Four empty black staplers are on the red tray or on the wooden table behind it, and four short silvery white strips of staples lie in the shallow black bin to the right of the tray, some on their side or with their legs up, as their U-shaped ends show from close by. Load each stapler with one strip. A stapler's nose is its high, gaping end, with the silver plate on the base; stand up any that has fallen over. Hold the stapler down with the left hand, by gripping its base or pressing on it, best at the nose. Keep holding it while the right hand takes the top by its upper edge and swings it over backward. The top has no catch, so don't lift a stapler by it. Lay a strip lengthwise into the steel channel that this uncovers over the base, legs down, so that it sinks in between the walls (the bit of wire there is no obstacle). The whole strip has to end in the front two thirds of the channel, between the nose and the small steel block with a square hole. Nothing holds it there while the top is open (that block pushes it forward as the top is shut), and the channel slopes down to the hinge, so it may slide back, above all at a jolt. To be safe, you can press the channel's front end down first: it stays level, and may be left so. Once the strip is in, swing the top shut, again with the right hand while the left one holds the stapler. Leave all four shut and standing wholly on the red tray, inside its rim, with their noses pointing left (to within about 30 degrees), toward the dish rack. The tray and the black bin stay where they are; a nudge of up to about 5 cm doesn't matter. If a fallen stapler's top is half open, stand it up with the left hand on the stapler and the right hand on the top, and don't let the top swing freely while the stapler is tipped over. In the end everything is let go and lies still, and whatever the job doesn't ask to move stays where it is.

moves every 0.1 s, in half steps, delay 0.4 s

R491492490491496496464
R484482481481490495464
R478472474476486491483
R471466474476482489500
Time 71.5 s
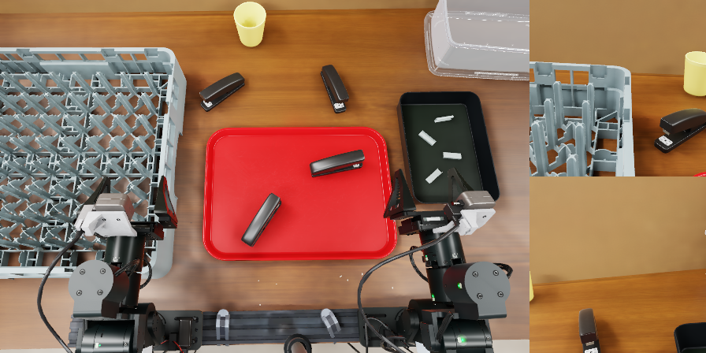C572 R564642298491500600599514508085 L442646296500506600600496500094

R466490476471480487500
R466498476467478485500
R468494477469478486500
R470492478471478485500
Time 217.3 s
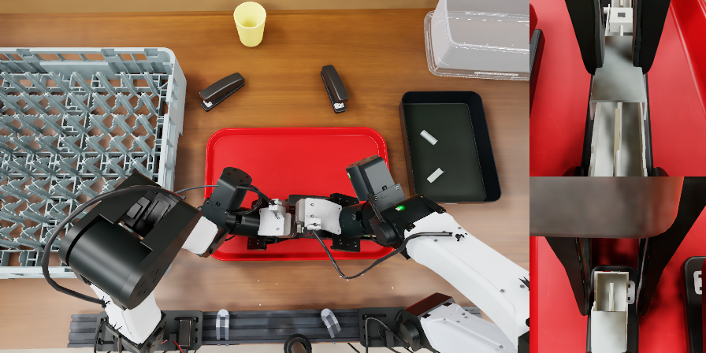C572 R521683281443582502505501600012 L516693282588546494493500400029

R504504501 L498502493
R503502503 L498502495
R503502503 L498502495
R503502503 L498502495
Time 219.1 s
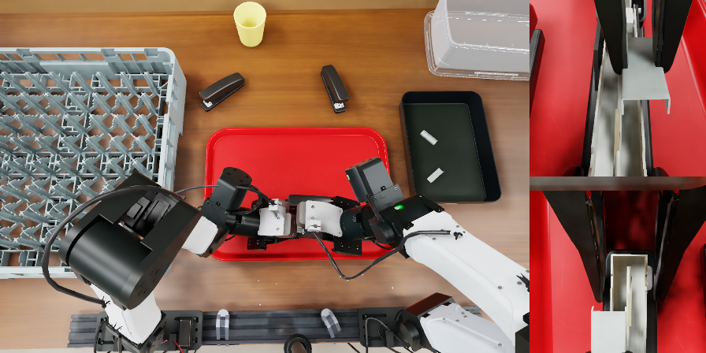C572 R523684279445584499506505600012 L516693282588546494493500400029

R497498507 L498502493
R498500506 L498502493
L498502495
L498502495
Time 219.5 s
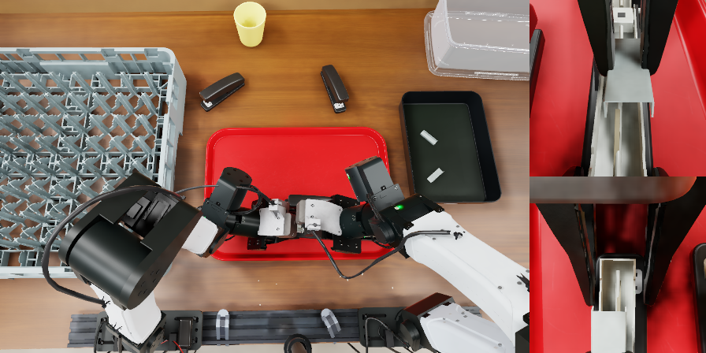C572 R522684281444583501506502600012 L516693282588546494493500400029

L498502495
L498502495
L498502495
L498502495
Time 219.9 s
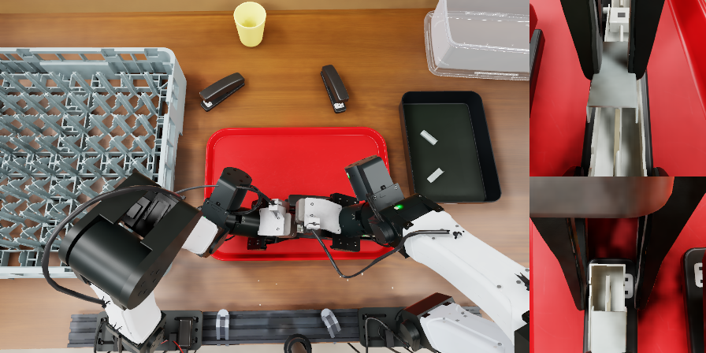C572 R522684281444583502506501600012 L516693282588546494493500400029

L498502493
L498502493
L498502495
L498502495
L498502495
L498502495
R500492500 L498502495
R500486500 L498502495
R498482499 L498502493
R497476503 L498502493
R495478509 L498502493
R493480512505500504500 L498502495
R493486512505500504500 L498502495
R493488512505500504500 L498502495
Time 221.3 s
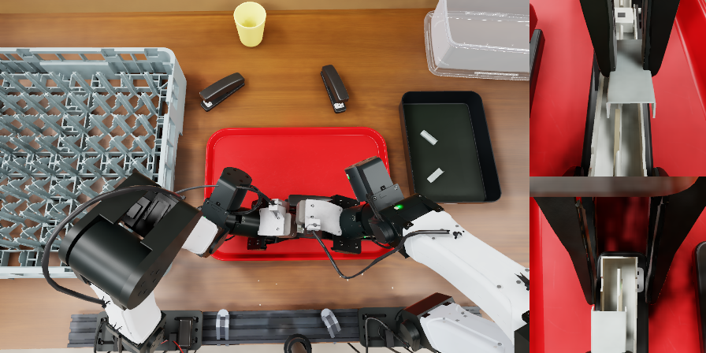C572 R523684280445584500506504600012 L515693282588546494493500400029

R494490511 L498502495
R493494508 L498502495
R493498506 L498502495
R496502505 L498502495
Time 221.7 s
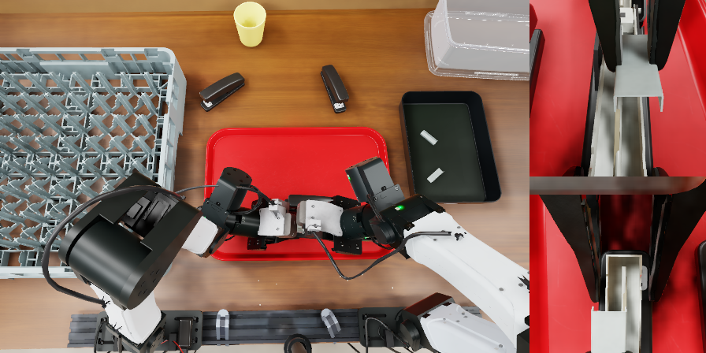C572 R522684280445583501506503600012 L516693282588546494493500400029

L498502495
L498502493
L498502493
L498502495
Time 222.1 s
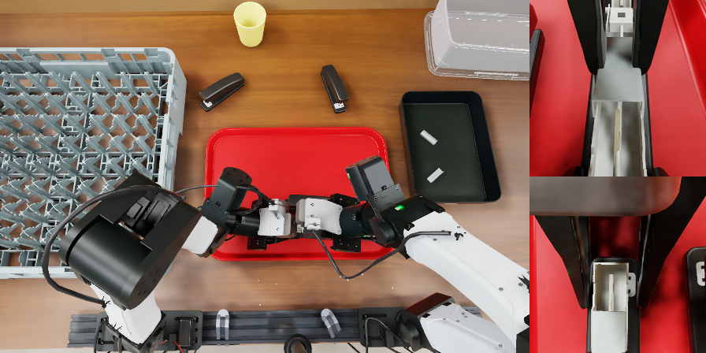C572 R522684281444583502506501600012 L516693282588546494493500400029

L498502495
L498502495
L498502495
L498502495
L498502493
L498502493
L498502495
L498502495
L498502495
R498500499500500500514 L498502495
R500500500500500500512 L498502495
R500500500500500500506 L498502495
L498502493
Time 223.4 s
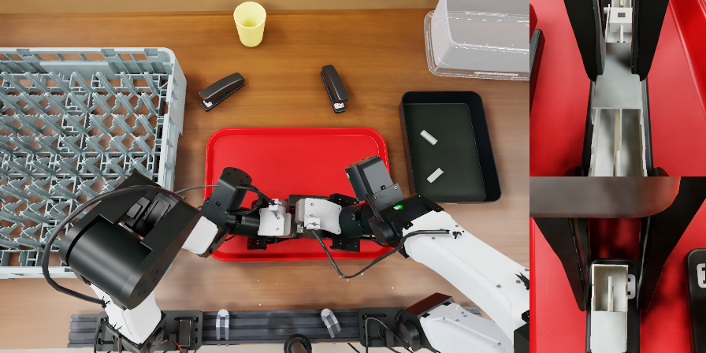C572 R522684281444583502506502600012 L515693282588546494493500400029

L498502493
L498502495
R507474498 L498502495
R513448499 L498502495
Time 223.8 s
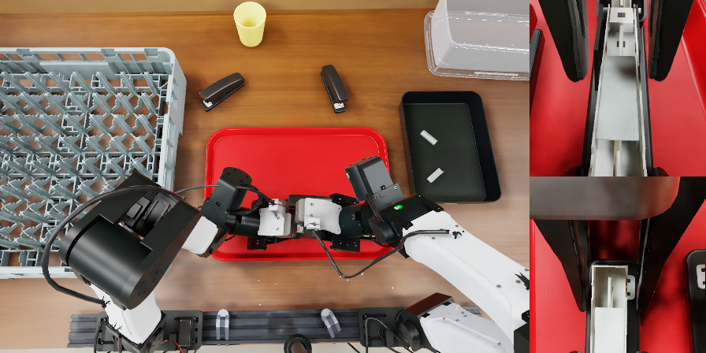C572 R522684281444583502506502600023 L515693282588546494493500400029

R537446505506502502524 L498502495
R552450526516502508524 L498502495
R561468521514500508511 L498502493
R565484514512496507500 L498502493
R569494509513494505500 L498502495
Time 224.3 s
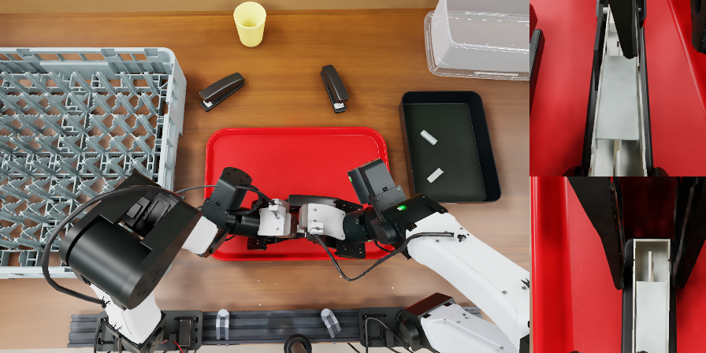C572 R525682277446584497507508599035 L515693282588546494493500400029

R560498506513492505500 L498502495
R563506498512490502500 L498502495
R569512492509490504500 L498502493
R560514493507490503500 L498502493
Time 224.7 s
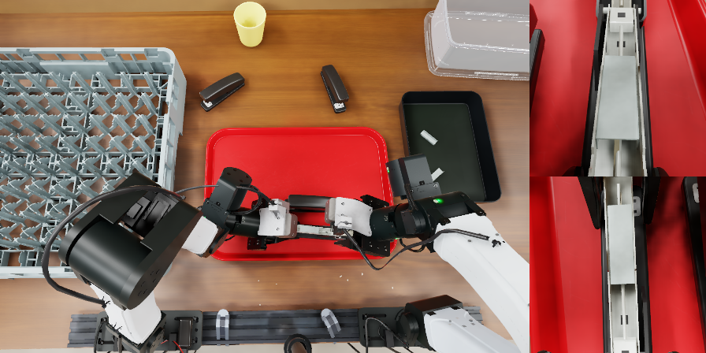C572 R538680279444583502512506599046 L515693282588546494493500400029

R555512495510488502500 L498502495
R552510494508490501500 L498502495
R546506496508492501500 L498502495
R530502501509492499500 L498502495
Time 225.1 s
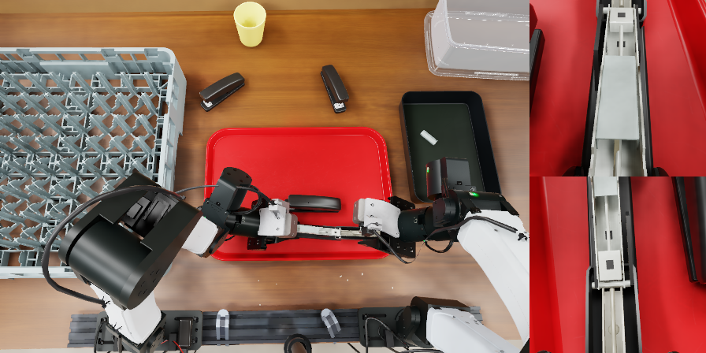C572 R550682278442582503513505599046 L515693282588546494493500400029

R515498506508492497500 L498502495
R509496505505494498500 L498502495
R509496505 L498502493
R507506503499498497500 L498502493
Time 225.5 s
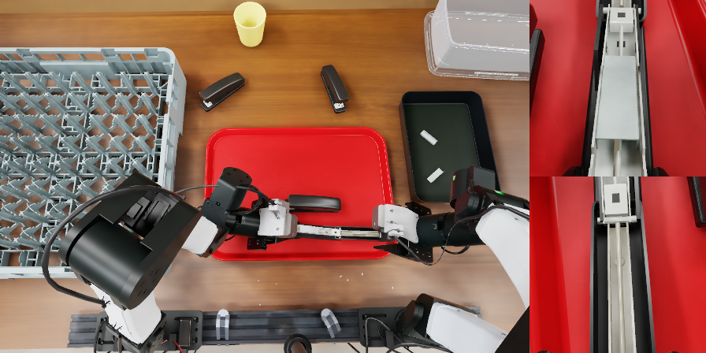C572 R555684277441581504511503599046 L515693282588546494493500400029

R507514498 L498502495
R506514500 L498502495
R505518498 L498502495
R506522496 L498502493
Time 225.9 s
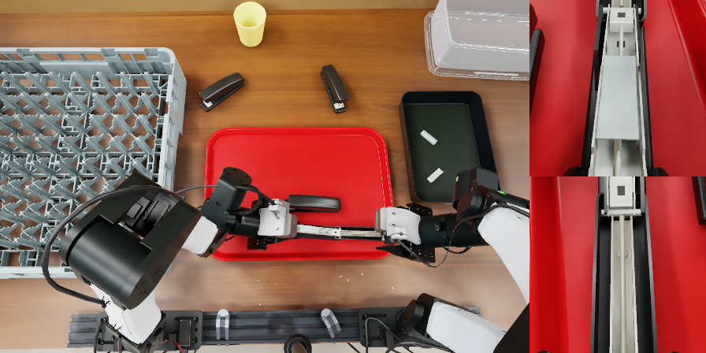C572 R556684277440580503508503600046 L515693282588546494493500400029

R505520491 L498502493
R505518493 L498502495
R506518496 L498502495
R505518493 L498502495
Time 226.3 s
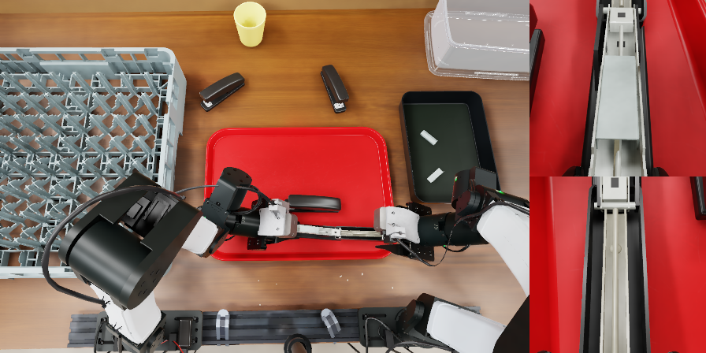C572 R556686278441580504508502600046 L515693282588546494493500400029

R506518496 L498502495
R507516498501502498500 L498502495
R507512498 L498502495
R506508496 L498502495
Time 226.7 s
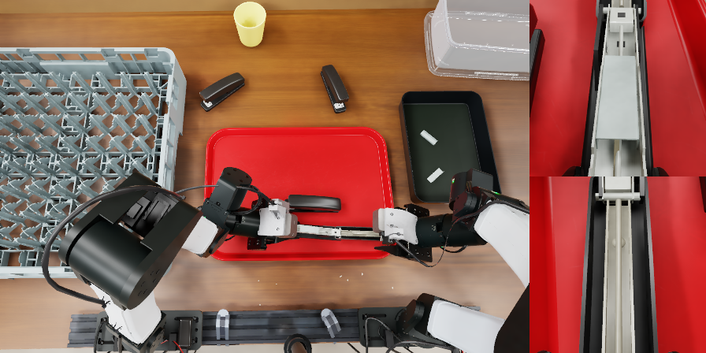C572 R556689278441580504508502600046 L515693282588546494493500400029

R504506495 L498502493
R502506494 L498502493
R502504494 L498502495
R502504494 L498502495
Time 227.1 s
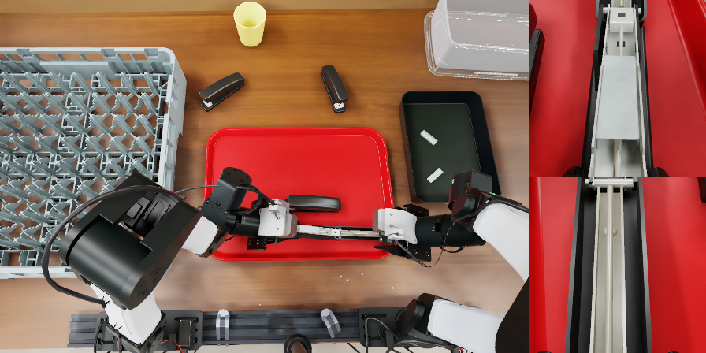C572 R557690278441580505509501600046 L515693282588546494493500400029

R503504497 L498502495
R503502499 L498502493
L498502495
L498502495
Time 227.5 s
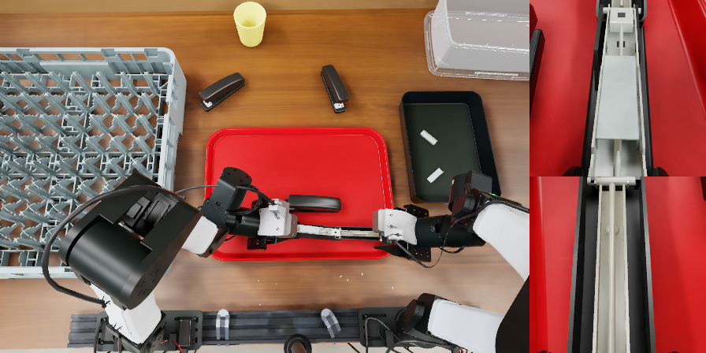C572 R557690278441580505509501600046 L515693282588546494493500400029

L498502495
L498502493
L498502493
R500500500501500498477 L498502495
R500500500500500500477 L498502495
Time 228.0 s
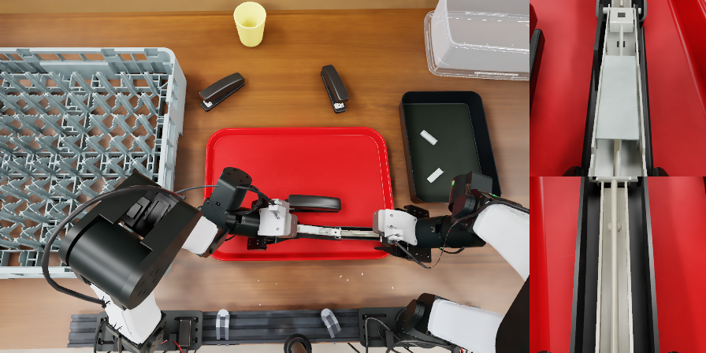C572 R557690278441581504509501600046 L515693282588546494493500400029

R500500500500500500489 L498502495
L498502495
L498502495
L498502495
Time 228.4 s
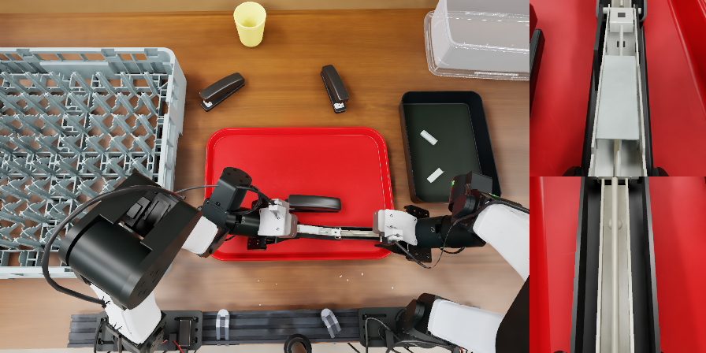C572 R557691278442581505509500600027 L515693282588546494493500400029

L498502495
L498502495
L497502497
L497502497
L498502495
L498502495
L498502495
L498502495
L498502495
L498502495
L498502495
L498502495
L498502495
R500482500 L497502497
R500464500 L497502497
R497450507
R495442518507500498509 L500502504
R490440522509498499500 L500502506
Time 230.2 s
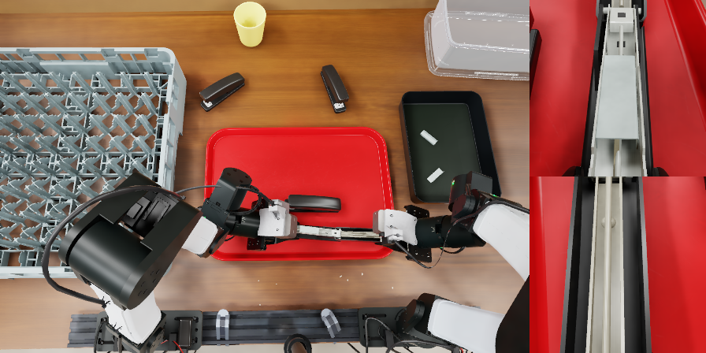C572 R557690277442581503508502600027 L515693281588546493492499400029

R488438527511498498500 L498502510
R479442528513500501500 L498502510
R472444530513500505500 L498502510
R465444530514502509500 L498502510
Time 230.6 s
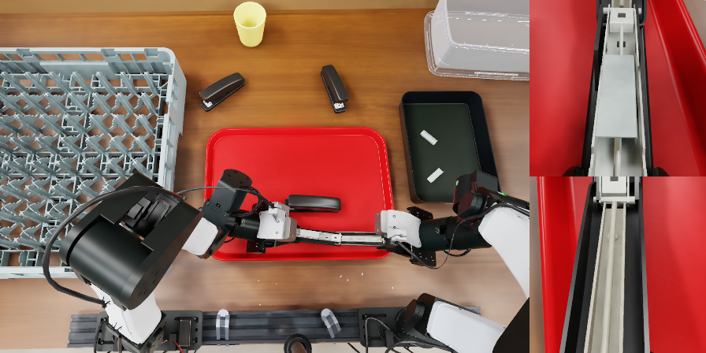C572 R555682275441581500509507599027 L515693279589546491490499401029

R456444531512502513500 L498502510
R447444531513502518500 L498502510
R439446530512504519500 L498502510
R436450529510504523500 L498502510
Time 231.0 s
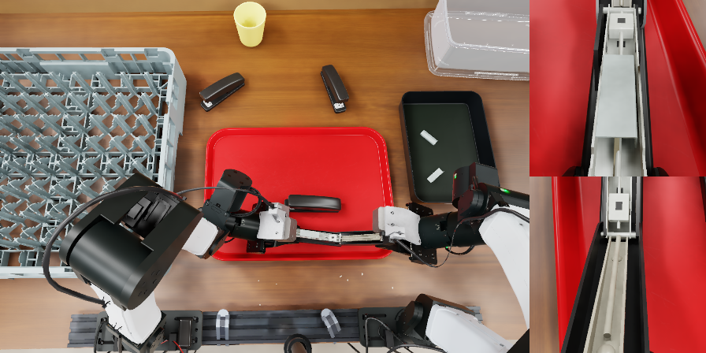C572 R553678275442582500508506599027 L515693279589546491490499401029

R432454528510504523500 L498502510
R430462527508504524500 L498502510
R431466525508504524500 L498502510
R434474522506506524500 L498502510
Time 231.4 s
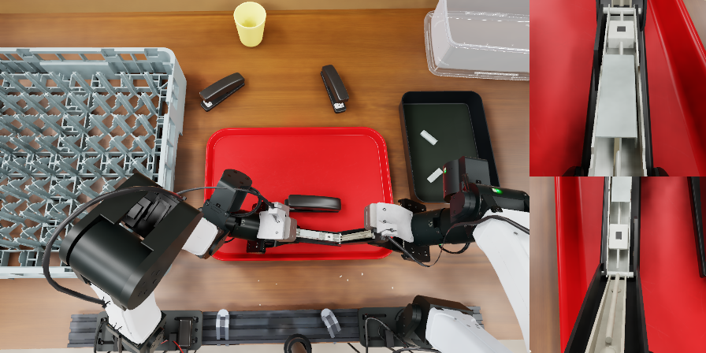C572 R547673276440580501507505600027 L515693279589546491490499400029

R435482518505506521500 L499502508
R440490518504506519500 L499502508506500502490
R444498517503506516500 L499502508506500502490
R449506515503506514500 L499502508506500502490
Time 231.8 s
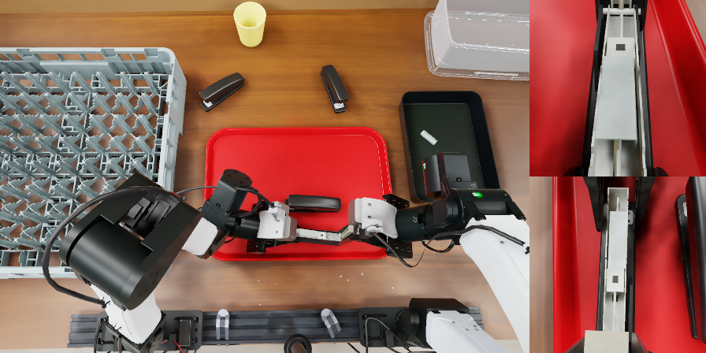C572 R537671278434575502507503600027 L515693280589546491491498400029

R454510515501506513500 L499502508
R460518515502506511500 L499502508
R462522516502504511500 L499502508
R466528515501504509500 L500502506
